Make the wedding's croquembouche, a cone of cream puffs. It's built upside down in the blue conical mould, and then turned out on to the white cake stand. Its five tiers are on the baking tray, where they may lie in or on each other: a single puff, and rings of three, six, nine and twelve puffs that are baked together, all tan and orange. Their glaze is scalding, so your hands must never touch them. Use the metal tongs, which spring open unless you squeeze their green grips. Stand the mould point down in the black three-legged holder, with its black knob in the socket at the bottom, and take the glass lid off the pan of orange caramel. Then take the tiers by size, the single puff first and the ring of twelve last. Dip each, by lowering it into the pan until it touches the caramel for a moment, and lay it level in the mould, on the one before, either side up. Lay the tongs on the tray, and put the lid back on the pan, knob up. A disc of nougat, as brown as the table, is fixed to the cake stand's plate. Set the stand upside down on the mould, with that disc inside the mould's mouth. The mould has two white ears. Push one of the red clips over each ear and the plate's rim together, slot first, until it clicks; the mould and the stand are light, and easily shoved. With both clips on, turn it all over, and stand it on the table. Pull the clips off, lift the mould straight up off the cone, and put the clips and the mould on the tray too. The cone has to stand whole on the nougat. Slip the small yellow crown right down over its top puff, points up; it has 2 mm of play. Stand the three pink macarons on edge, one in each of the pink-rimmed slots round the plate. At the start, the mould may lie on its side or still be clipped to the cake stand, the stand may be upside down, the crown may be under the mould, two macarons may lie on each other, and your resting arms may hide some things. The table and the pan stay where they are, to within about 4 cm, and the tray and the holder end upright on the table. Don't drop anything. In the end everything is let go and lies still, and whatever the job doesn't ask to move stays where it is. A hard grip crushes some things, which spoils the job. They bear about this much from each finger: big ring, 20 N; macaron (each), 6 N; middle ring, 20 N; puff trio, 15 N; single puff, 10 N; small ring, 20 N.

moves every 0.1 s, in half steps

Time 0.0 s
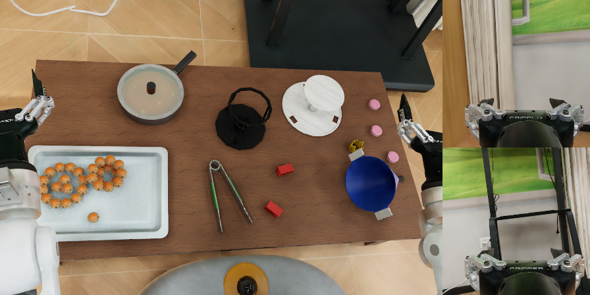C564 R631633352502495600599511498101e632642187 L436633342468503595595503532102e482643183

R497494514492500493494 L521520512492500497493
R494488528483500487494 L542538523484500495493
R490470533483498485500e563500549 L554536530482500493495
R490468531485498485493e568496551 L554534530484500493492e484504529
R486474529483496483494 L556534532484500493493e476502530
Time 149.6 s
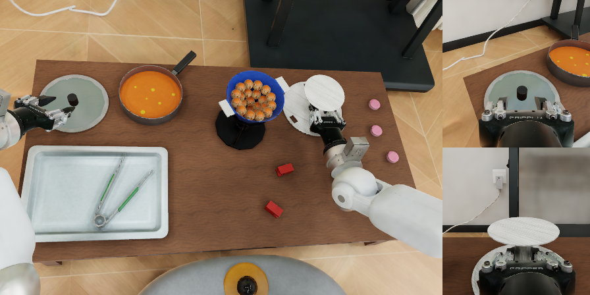C564 R606701390491524597600500509026e658627262 L445700368532564570591501458051e470639241

L513520521
L509516515
L507514513
L507512511
L507512509
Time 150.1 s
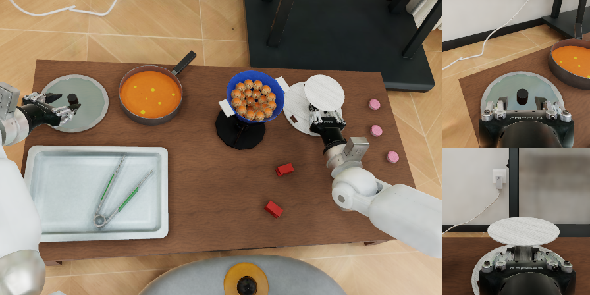C564 R606701390491524597600500509026e658627262 L447704372532564570591501458051e470637245

L507512509
L507512511
L505510508
L504504504500502500460
L502502500500502500460
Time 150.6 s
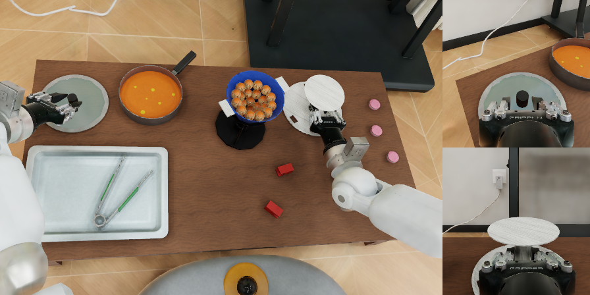C564 R606701390491524597600500509026e658627262 L448706374532564570591501458031e470636247

L500502498500500500469
L500502498498500500487
L500502498498500500487
L500502498500500500487
hold
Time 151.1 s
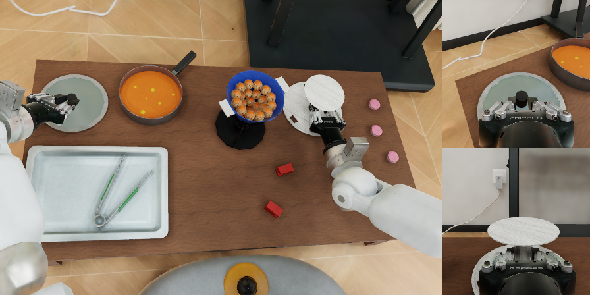C564 R606701390491524597600500509026e658627262 L448706374532564570591501457023e470636247

hold
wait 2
L500474498
L500444500
L517432509
L533438512
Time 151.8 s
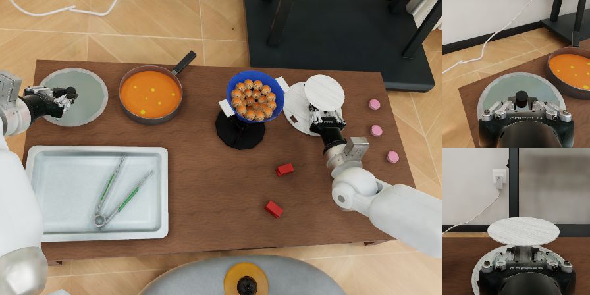C564 R606701390491524597600500509026e658627262 L450697374532564570591500458023e472638245

L559464512
L571482515
L571488515
L569488515e523510492
L571486517e519510491
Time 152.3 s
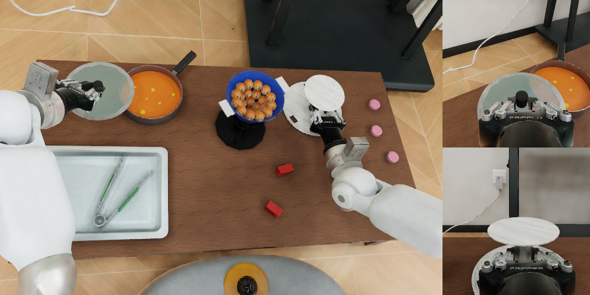C564 R606701390491524597600500509026e658627262 L467693377532564570591500458023e479642243

L573488513
L575488513
L571488515
L565488515
L541490511e502502498
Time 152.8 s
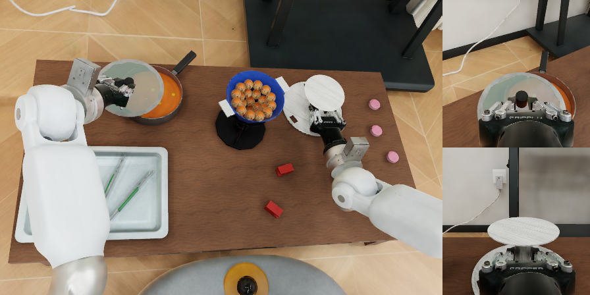C564 R606701390491524597600500509026e658627262 L484691380533564570591500458023e486644242

L533490508e494500496
L530494506
L536494507
L530494506
L522494506
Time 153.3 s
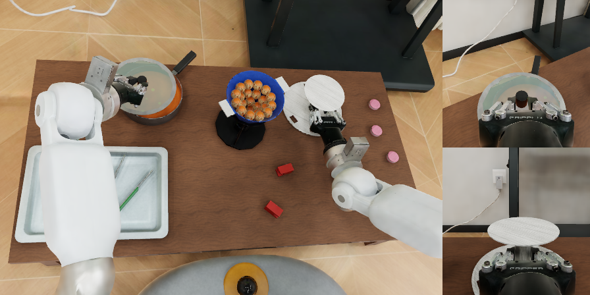C564 R606701390491524597600500509026e658627262 L491690381532564570591500458023e487644242

L520494505e490498499
L518494505e486498499
L514498503
L516496503
L514494505
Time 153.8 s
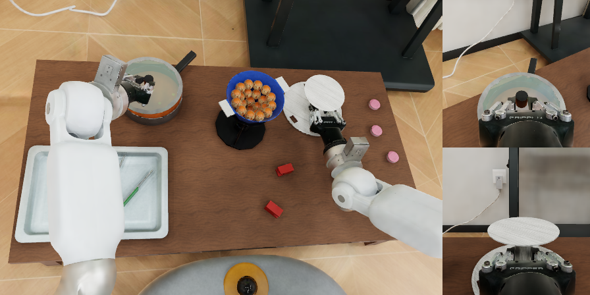C564 R606701390491524597600500509026e658627262 L494690382532564570591500458023e486644241

L510494505
L504496502e492498499
L502496502e490498499
hold
hold
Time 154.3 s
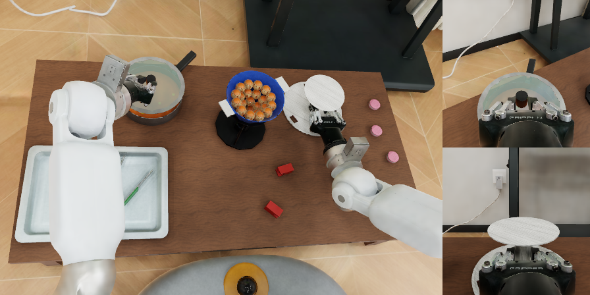C564 R606701390491524597600500509026e658627262 L495689382532564570591500457023e486644241

L500496502
L500496502
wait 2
L500512502
L500522502
L500528500
L502522502
L502514502e482496499
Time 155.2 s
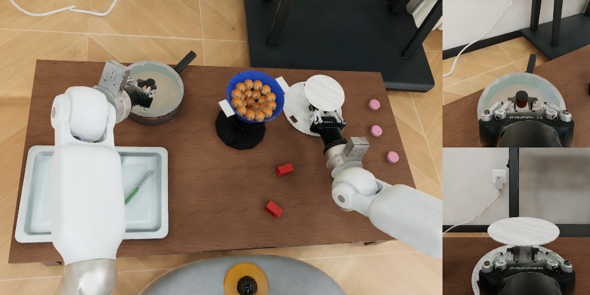C564 R606701390491524597600500509026e658627262 L495694383532564570591500458023e486644241

L502510502e480496499
L498514500
L502516500
L502516500
L502510500
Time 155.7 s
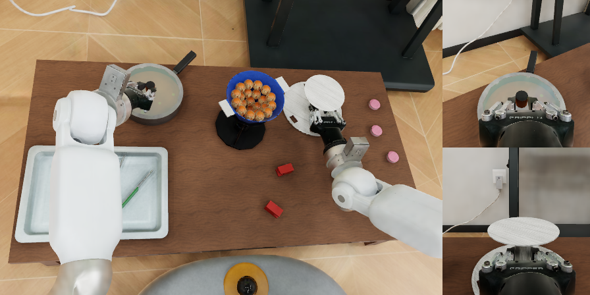C564 R606701390491524597600500509026e658627262 L495697383532564570591501458023e484644241

L502504500e486496501
Le486496501
L498502500500502500522
L500502500500500500522
L500500500500500500518
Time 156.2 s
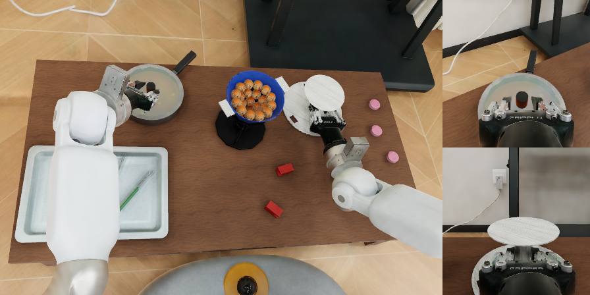C564 R606701390491524597600500509026e658627262 L495697383533564570590501457041e482643241

L502500500500500500505
hold
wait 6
L491472481
L485446463500502500500
L490446447500514504500
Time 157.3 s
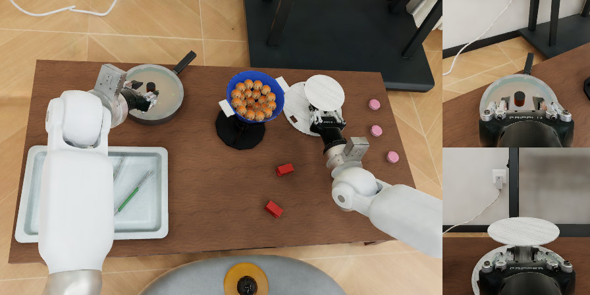C564 R606701390491524597600500509026e658627262 L494691378534564569589500455043e479644237

L501460438500524506500
L503480456500516504500
L507488454500518506500
L517488437498530506500
L508490450500524506500
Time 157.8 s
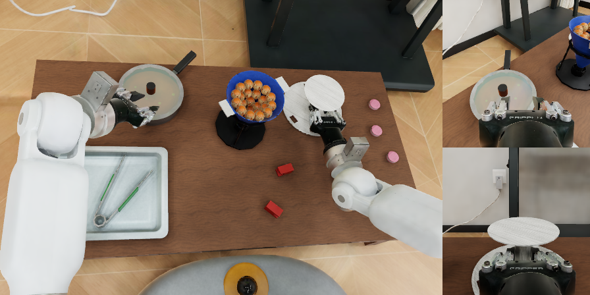C564 R606701390491524597600500509026e658627262 L496686364545566560578504438043e468641230

L510492451500522506500
L523492433497530508500
L511494453500522506500
L519494455500524506500
L532498440497534508500
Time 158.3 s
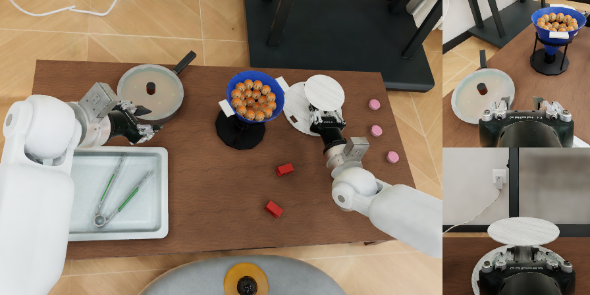C564 R606701390491524597600500509026e658627262 L501684351554569548561506421043e460638226

L521498463500522506500
L526502470500522506500
L543502457497532508500
L553504454497536510500
L557506460499536508500
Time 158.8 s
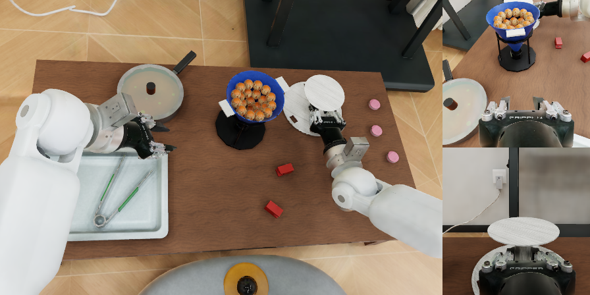C564 R606701390491524597600500509026e658627262 L511685340560574531538508408043e455635228

L538504477500524504500
L537508481500522506500e482480525
L552514476499528508500e481476537
L544512479500524506500
L544512479498524506500
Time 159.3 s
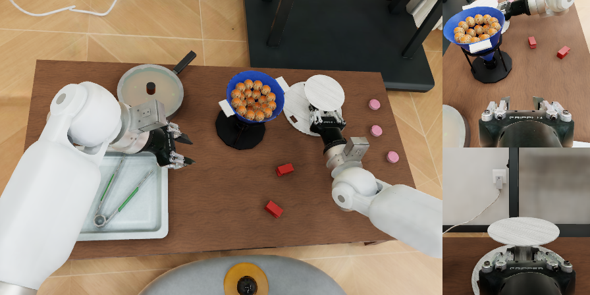C564 R606701390491524597600500509026e658627262 L523687334562577517516509402043e453631235

L554516476497528508500
L549510482500522504500e495482538
L547512481500524504500e493476542
L546518475497530510500
L545512481497524508500
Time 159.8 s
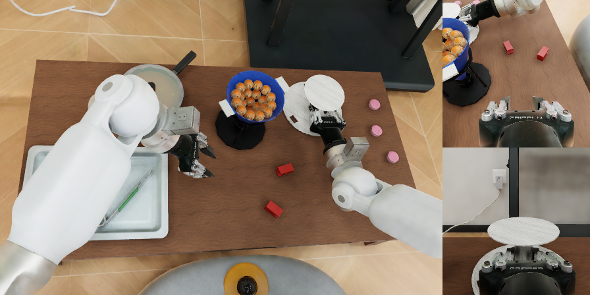C564 R606701390491524597600500509026e658627262 L536691328560580502493507401043e455628245

L547510481500524506500
L554516476500530506500e512478553
L549510482500524504500e504472550
L539514483499524508500
L552516478497528508500
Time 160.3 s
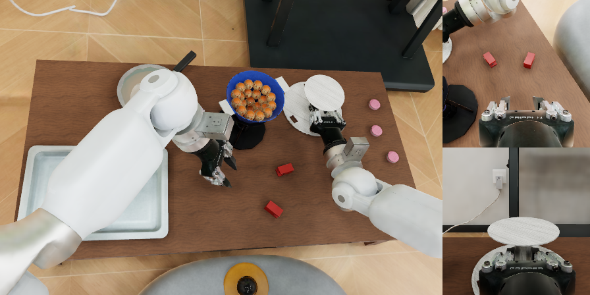C564 R606701390491524597600500509026e658627262 L548694322554583488470506405043e459625256

L550510480498522506500
L541510483500522506500e520474550
L541514483500524506500e520466556
L541514485499524508500
L521508491500514504500
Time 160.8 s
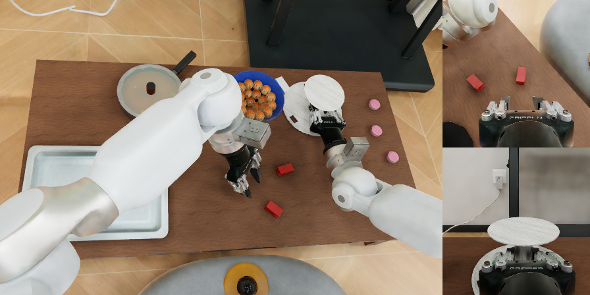C564 R606701390491524597600500509026e658627262 L560697317547585477451503413043e467621268

L517506493500510504500
L517508493500512504500e510472533
L525504490500512502500e511466537
L508506497502510506500
L510506497500508504500
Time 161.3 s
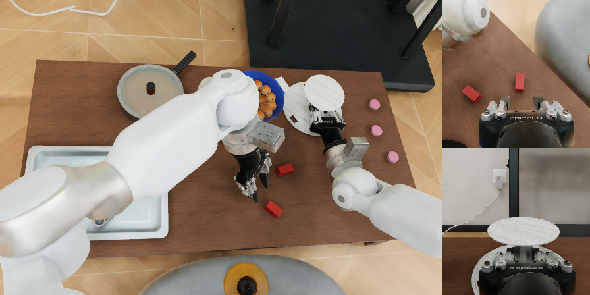C564 R606701390491524597600500509026e658627262 L565698315543586472444501417043e470616274

L512504495500508502500
L510504497500506502500e506474525
L510504497500506502500e506468529
L504504500502508504500
hold
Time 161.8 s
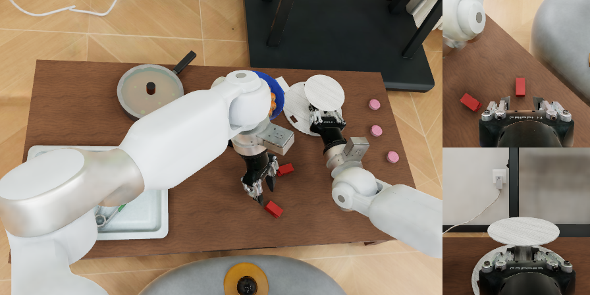C564 R606701390491524597600500509026e658627262 L568699314540586470439500420043e473613278

hold
hold
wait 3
L506516494
L513528491
L517532485
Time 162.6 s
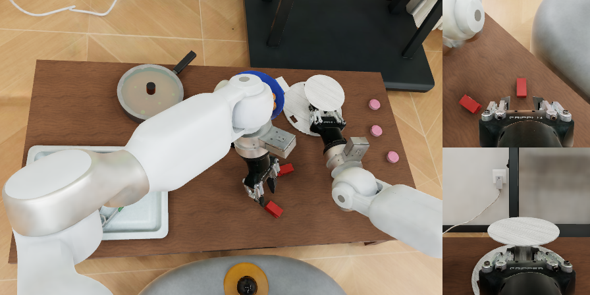C564 R606701390491524597600500509026e658627262 L569702313540587470439500421043e475613278

L513526489e508496507
L509522491e505490510
L502518496
L504514496
L508512495
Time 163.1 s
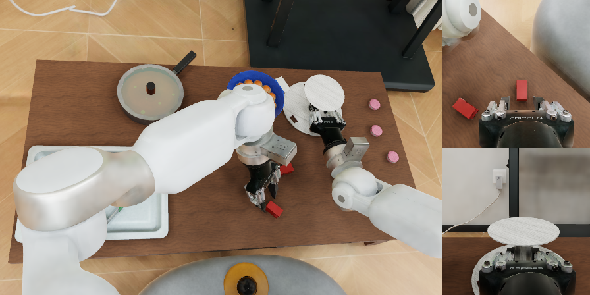C564 R606701390491524597600500509026e658627262 L571706312540587470439500421043e477613279

L509516493
L509516491
L505512492e502492506
L502506496500500500466e499490508
L498502502500502500466
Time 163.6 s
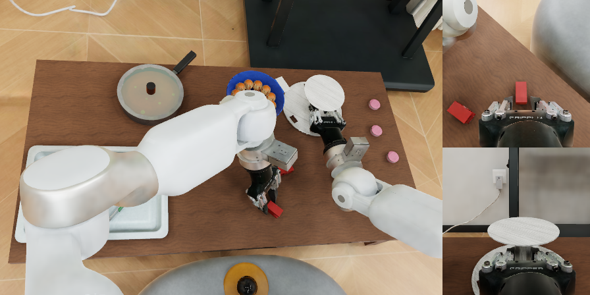C564 R606701390491524597600500509026e658627262 L572709311540586469439500421027e478613280

L500500502500500500476
L500500500500500500491
L500500500500500500491
L500500500500500500491
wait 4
R500468500 L498468500
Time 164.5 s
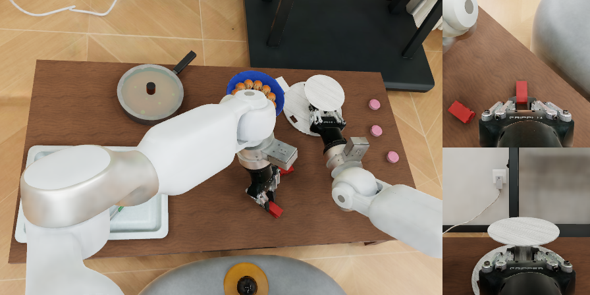C564 R606701390491525596600499509026e659626262 L572708310539587469439500421020e476612280

R500436498 L496436502500498500490
R502400498504496502490 L477424514502488498490
R502380500506494502490 L457430519502478498490
R506388498504494502490 L445448518500474500490
R502398496504494502490e546462477 L453458517500478498490
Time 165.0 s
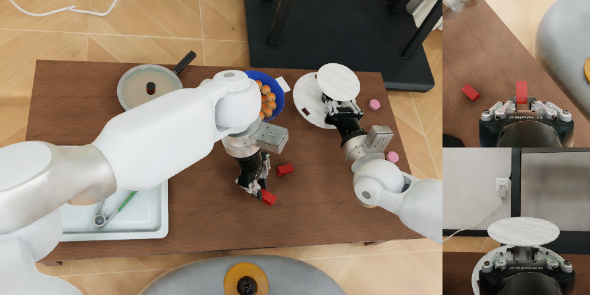C564 R608682387488527596599499513026e671616259 L562694314543587475452499412020e463607277

R502404496506494502490e542466475 L455462515502478498490
R502432498506496502490 L471476510502486498490e461480487
R502434496504496502490 L471474508500486498490e463478485
R498422494502494502490 L455468513500480500490
R498408496504492500490 L444466520500476500490
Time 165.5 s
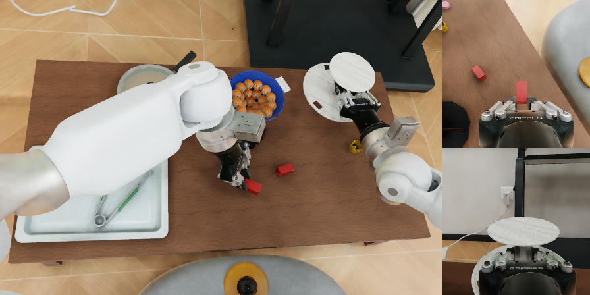C564 R608668384483527595598500517026e679609255 L551686317547587484468500405020e451602270

R484406493506492500490 L440456522502472500490
R471408488506490502490 L430448523502466500490
R457426487506490502490 L430450521500468498490
R453446489504492502490e500502496 L441458518500472498490
R453460489504494502490e496510498 L453466515500478500490
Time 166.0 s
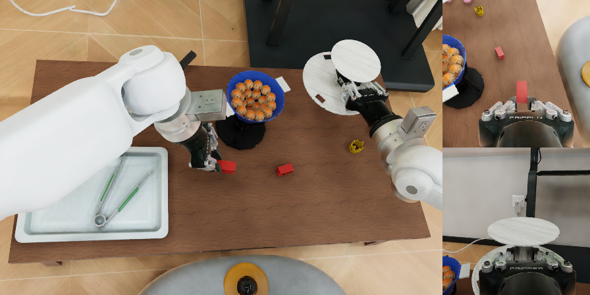C564 R600654380477526594597499524026e682604254 L535675323550587497495500400020e438597259

R441470490504494502490 L457470517500478500490
R429482487504492502490 L458470521502476498490
R425484487504492502490 L456474521502476500490
R427488487502494502490 L466480524500478500490
R425490489504494502490 L476484528500478498490
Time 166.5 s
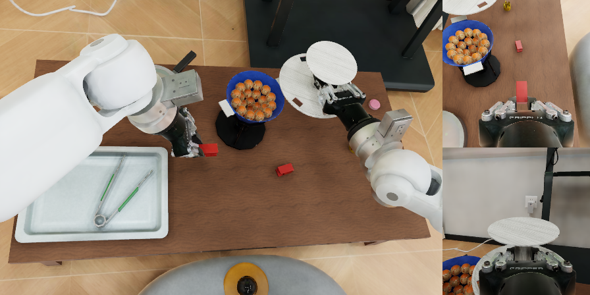C564 R584654376472526593596499529026e677610257 L525669329549587508515501401020e432594253

R421490488504492502490 L474486530500476500490
R448492494502494502490e478526504 L481492519500486500490e492486495
R452490497504496502490e476528504 L496500526500486498490e501492508
R442492494504496502490 L499508540500480500490
R429494487502494502490 L501510544500480500490
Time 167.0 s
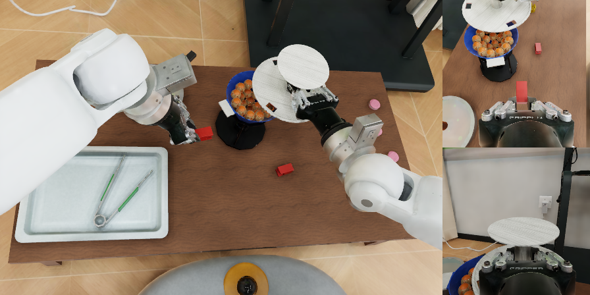C564 R569656373467526591594499534026e670617259 L522668337548586517533500405020e432592254

R450492492 L498506530500486502490
R460488497504496502490 L500510528500488502490e504456530
R464490499 L504512528500490502490
R464490497502496500490 L504512526500490502490
R468488500 L504510522500490502490e510478523
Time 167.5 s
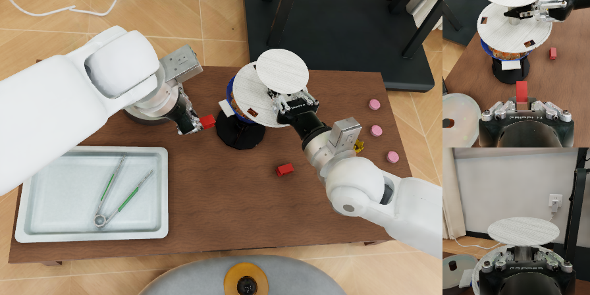C564 R559657370465526590593499537026e665621262 L524670344546586522543500410020e433585260

R476484502e484514501 L501508518500494502490e509478521
R480486501e486514497 L501506516500496500490
R484488501504498504490 L501504514500494500490
R486488503 L503504512
R488488503 L505506510500496500490e507478519
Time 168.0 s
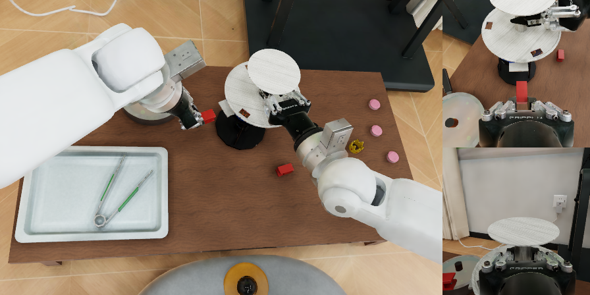C564 R555658369463525589592500538026e663623262 L525672348545586524547500412020e435583263

R484488503 L505506512500494500490e507470521
R490488503 L497504508
R496486504
R500486506
R500486506
R500486506
R498484504
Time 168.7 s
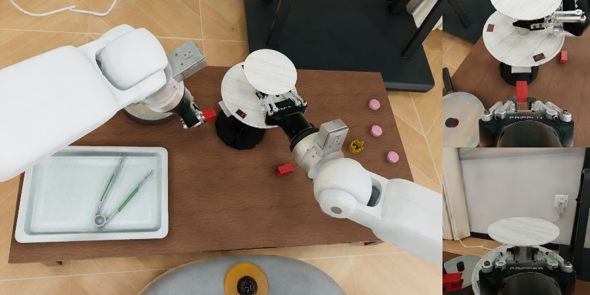C564 R553658369463525590592500538026e661624262 L525672349544586525548501413020e436579265

R500486504
R500490502
R500494502
hold
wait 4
R498510502500500498490
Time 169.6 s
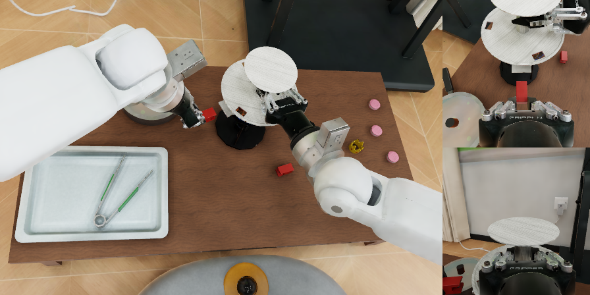C564 R553656370463524590592500538026e661624262 L525672349544586525548501413020e436579265

R496518504
R494524504
R496518500
R498518498
R498520498
